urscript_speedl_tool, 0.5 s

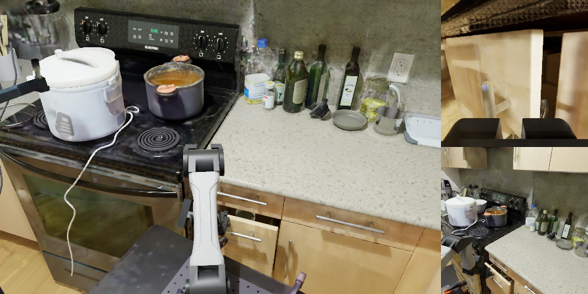R 28 919 839, 18 73 66, 27 -68 68, 2. Camera 1189, 0 58 82, 100 0 0

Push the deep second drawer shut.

speedl(in_tool([0.002, 0.040, 0.039, -0.24, 0.00, -0.01]), a=5)
rq_move(241)
